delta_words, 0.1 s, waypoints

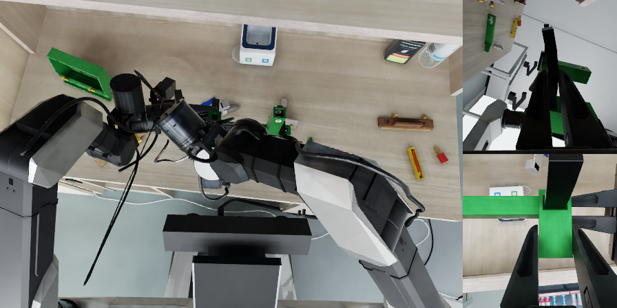R -35 633 214, -3 80 60, -100 -7 5, 26. L -42 668 254, 97 17 18, 10 -92 37, 8. Camera 830, 0 97 23, 100 0 0

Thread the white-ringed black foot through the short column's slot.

R right 0 tipaway 0 close 26 L near 3 tipaway 2 close 8
